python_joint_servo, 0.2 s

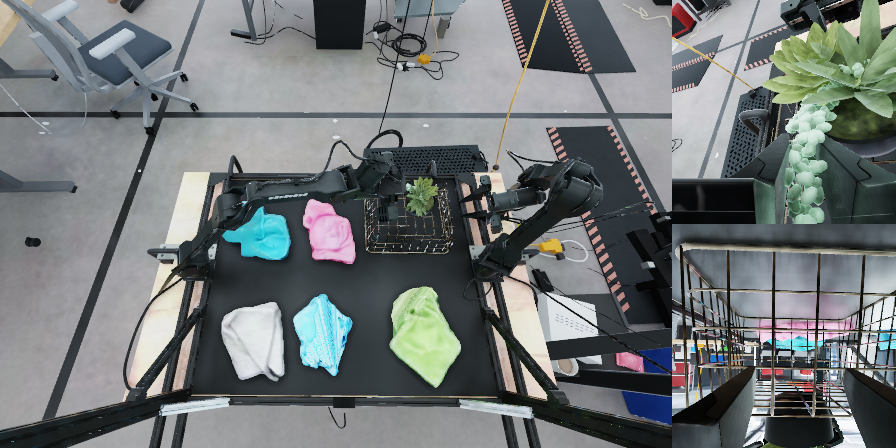R joints -118 101 45 -78 -52 38, 184 -402 97, 0 90 -43, -100 0 -1, 48. L joints 16 133 120 -15 -6 28, 195 -174 207, 33 -81 -49, -89 -10 -45, 14. Camera -247 14 910, 42 0 -91, 0 -100 0
right.servo_j([-2.064, 1.767, 0.778, -1.361, -0.915, 0.668])
right.gripper.move(0.048)
left.servo_j([0.277, 2.324, 2.087, -0.269, -0.110, 0.483])
left.gripper.move(0.014)

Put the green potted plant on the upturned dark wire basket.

right.gripper.move(0.049)
left.gripper.move(0.000)
